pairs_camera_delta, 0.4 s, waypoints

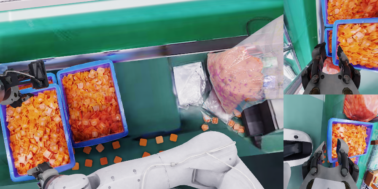R -275 219 944, -56 -2 83, -23 -96 -18, 35. L -321 -20 990, 25 -8 96, 23 97 2, 34. Camera 1151, 0 -19 -98

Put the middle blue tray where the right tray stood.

R: position x=-7 y=+5 z=+1 rotation rx=+0.0 ry=+0.2 rz=+0.2 grip=+1 | L: position x=-10 y=+5 z=+0 rotation rx=-0.2 ry=+0.1 rz=-0.1 grip=+1
